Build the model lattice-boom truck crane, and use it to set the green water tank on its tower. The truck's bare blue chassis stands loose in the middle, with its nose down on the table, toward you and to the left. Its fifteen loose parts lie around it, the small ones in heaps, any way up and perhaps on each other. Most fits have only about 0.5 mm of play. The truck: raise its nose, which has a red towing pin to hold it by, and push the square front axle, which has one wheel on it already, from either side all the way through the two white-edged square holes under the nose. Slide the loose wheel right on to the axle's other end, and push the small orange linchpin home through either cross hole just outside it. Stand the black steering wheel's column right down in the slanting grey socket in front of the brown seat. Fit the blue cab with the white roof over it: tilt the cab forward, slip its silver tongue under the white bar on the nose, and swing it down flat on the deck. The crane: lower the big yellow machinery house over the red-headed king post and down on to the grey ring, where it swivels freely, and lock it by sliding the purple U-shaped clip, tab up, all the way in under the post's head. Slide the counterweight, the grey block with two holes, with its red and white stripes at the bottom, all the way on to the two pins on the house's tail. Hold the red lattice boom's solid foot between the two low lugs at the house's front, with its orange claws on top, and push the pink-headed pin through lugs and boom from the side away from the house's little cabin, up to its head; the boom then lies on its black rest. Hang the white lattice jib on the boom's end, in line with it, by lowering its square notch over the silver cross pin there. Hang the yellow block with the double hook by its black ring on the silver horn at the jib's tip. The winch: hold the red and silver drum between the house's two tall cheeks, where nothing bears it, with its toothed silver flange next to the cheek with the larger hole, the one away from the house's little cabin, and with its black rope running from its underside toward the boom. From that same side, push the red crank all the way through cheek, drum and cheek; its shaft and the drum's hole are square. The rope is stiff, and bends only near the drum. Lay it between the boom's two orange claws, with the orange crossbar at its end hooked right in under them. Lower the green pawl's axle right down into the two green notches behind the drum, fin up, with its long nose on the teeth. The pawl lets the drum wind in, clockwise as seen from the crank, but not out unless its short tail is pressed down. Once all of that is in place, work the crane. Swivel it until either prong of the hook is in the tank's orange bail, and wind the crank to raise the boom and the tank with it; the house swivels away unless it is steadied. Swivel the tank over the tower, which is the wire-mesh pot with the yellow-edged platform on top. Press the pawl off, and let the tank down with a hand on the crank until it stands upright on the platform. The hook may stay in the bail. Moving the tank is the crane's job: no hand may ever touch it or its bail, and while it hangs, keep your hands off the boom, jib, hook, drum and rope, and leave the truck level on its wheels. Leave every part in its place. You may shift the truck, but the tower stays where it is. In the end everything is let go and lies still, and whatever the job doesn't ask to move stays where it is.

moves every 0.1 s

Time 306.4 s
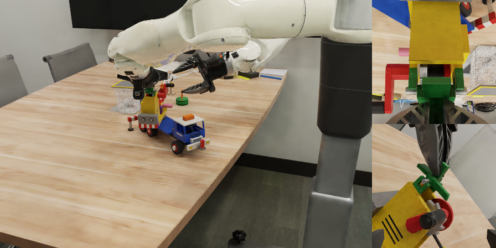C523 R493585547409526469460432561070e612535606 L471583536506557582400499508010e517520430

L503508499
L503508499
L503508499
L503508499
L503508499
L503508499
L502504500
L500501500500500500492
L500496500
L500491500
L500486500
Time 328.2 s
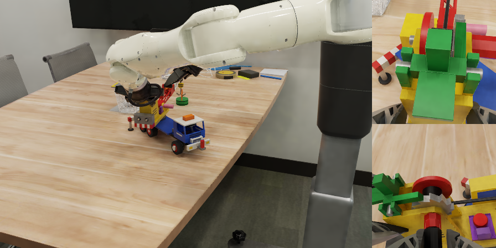C523 R484586542423564504526526593012e591550592 L467600533511570570599500485041e517530439

R499501500500502500490 L498500501
hold
hold
hold
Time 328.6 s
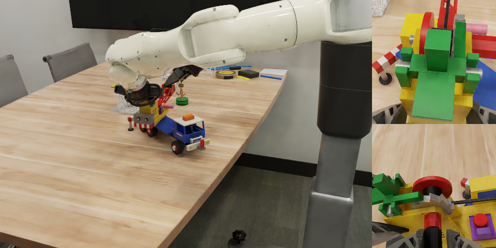C523 R484586542423564505527526593012e591551592 L467600533511571570599500484041e517530439

hold
R501502504
R502503508
R503505510
R503506510
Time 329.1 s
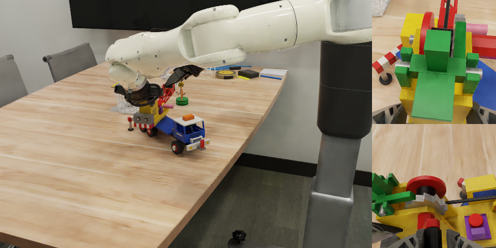C523 R484587544423563504527526593012e592550593 L467600533511571570599500484041e517530439

R503507510
R502508509
R502509508
R502511508
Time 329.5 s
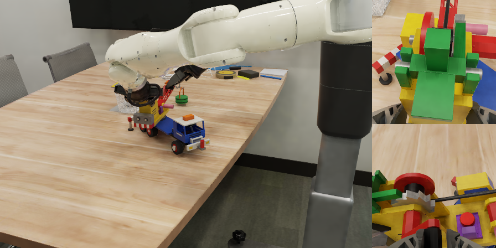C523 R485590547423563505527526593012e595550594 L467600533511571570599500484041e517530439

R502512507
R502511505
R501510503
R501510502
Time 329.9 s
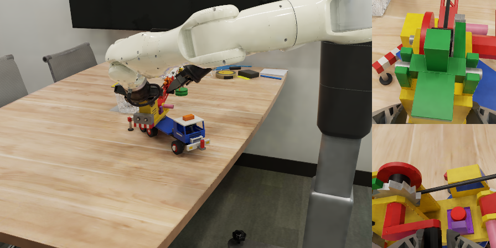C523 R486594548423564505527526593012e596551594 L467600533511571570599500484041e517530439

R500510501
R500510500
R500510499
R500510498
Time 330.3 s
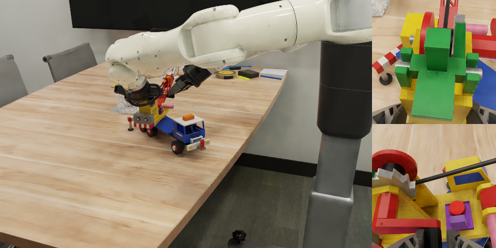C523 R486598548423564505527526593012e596552593 L467600533511571570599500484041e517530439

R499510497
R499509496
R499508495
R499508495
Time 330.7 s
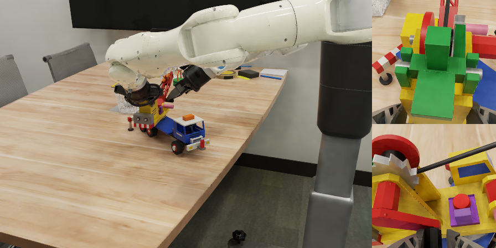C523 R485601546423564505527526593012e595554592 L467600533511571570599500484041e517530439

R498507494
R498507493
R498505493
R499504494
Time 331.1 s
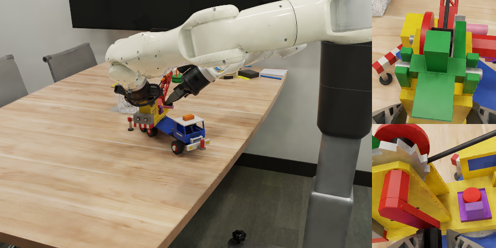C523 R484603543423564505527526593012e594555590 L467600533511571570599501484041e517530439

R499503495e499507494
R500502497e500506496
R500502496
R499502495
